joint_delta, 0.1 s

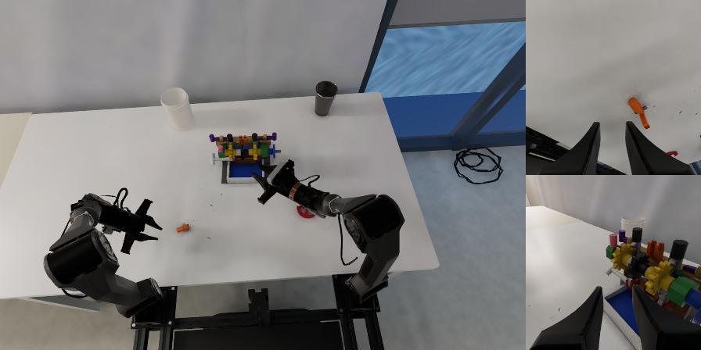R joints 28 102 -35 -31 -55 13, 347 -30 162, 63 75 -19, 77 -64 3, 29. L joints 29 89 -41 -28 65 -21, 199 304 76, -3 -46 -89, 92 -36 16, 26. Camera -124 -39 979, 49 0 -87, -5 -100 -3

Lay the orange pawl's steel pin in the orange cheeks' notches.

R500500500500500500501 L550522525412498417501
